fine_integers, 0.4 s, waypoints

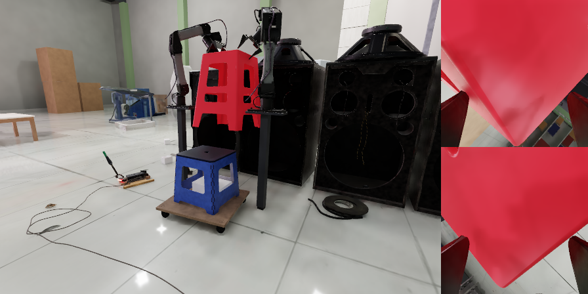R 122 -109 908, -12 68 -73, 33 -66 -67, 87. L 124 109 898, -15 -69 -71, -9 -70 71, 87. Camera -1141 -804 684, 80 55 -24, 57 -82 0
12242,-10878,90779,-23388,-4540,-87,8700,12418,10859,89757,23546,-1765,-1359,8700

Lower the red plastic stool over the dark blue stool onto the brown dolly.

9963,-8250,94455,-22176,-4975,-634,8700,10541,8516,93826,22466,-2113,-777,8700
